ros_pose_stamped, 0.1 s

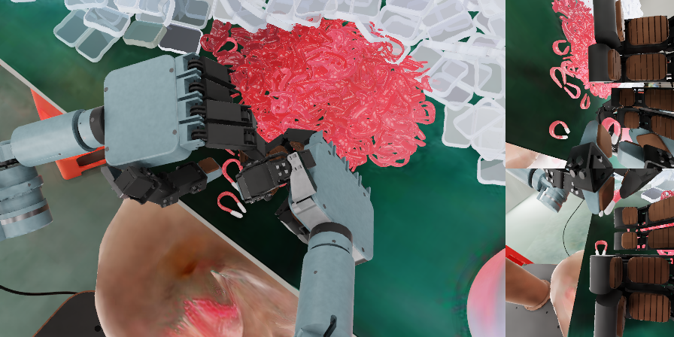R 464 -2 76, -57 61 -55, -71 -4 70, 17, tips -71 -79 102, -71 -104 107, -49 -117 107, -14 -82 62, 5 -92 53. L 472 22 89, 29 -41 -86, 81 -37 45, 17, tips -67 82 99, -72 114 108, -45 113 101, -12 82 61, 8 92 52. Camera 287 -141 756, 27 20 -94, 62 -79 1
right_pose: {position: {x: 0.4644, y: -0.0023, z: 0.0762}, orientation: {x: 0.542, y: -0.693, z: -0.474, w: 0.041}}
right_gripper: {position: 0.0170}
right_thumb: {thumb_x: -0.0709, thumb_y: -0.0791, thumb_z: 0.1018}
right_index: {index_x: -0.0708, index_y: -0.1036, index_z: 0.1068}
right_middle: {middle_x: -0.0493, middle_y: -0.1167, middle_z: 0.1067}
right_ring: {ring_x: -0.0142, ring_y: -0.0818, ring_z: 0.0621}
right_little: {little_x: 0.0054, little_y: -0.0920, little_z: 0.0532}
left_pose: {position: {x: 0.4718, y: 0.0217, z: 0.0888}, orientation: {x: 0.829, y: 0.495, z: 0.019, w: 0.260}}
left_gripper: {position: 0.0166}
left_thumb: {thumb_x: -0.0673, thumb_y: 0.0823, thumb_z: 0.0987}
left_index: {index_x: -0.0718, index_y: 0.1144, index_z: 0.1079}
left_middle: {middle_x: -0.0448, middle_y: 0.1128, middle_z: 0.1010}
left_ring: {ring_x: -0.0121, ring_y: 0.0824, ring_z: 0.0614}
left_little: {little_x: 0.0082, little_y: 0.0916, little_z: 0.0525}

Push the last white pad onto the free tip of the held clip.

right_pose: {position: {x: 0.4652, y: -0.0044, z: 0.0773}, orientation: {x: 0.540, y: -0.695, z: -0.473, w: 0.041}}
right_gripper: {position: 0.0206}
right_thumb: {thumb_x: -0.0709, thumb_y: -0.0792, thumb_z: 0.1017}
right_index: {index_x: -0.0708, index_y: -0.1035, index_z: 0.1067}
right_middle: {middle_x: -0.0493, middle_y: -0.1165, middle_z: 0.1066}
right_ring: {ring_x: -0.0142, ring_y: -0.0820, ring_z: 0.0625}
right_little: {little_x: 0.0054, little_y: -0.0918, little_z: 0.0528}
left_pose: {position: {x: 0.4702, y: 0.0207, z: 0.0878}, orientation: {x: 0.830, y: 0.493, z: 0.019, w: 0.258}}
left_gripper: {position: 0.0145}
left_thumb: {thumb_x: -0.0677, thumb_y: 0.0820, thumb_z: 0.0992}
left_index: {index_x: -0.0719, index_y: 0.1145, index_z: 0.1079}
left_middle: {middle_x: -0.0446, middle_y: 0.1122, middle_z: 0.1006}
left_ring: {ring_x: -0.0120, ring_y: 0.0823, ring_z: 0.0610}
left_little: {little_x: 0.0082, little_y: 0.0917, little_z: 0.0528}
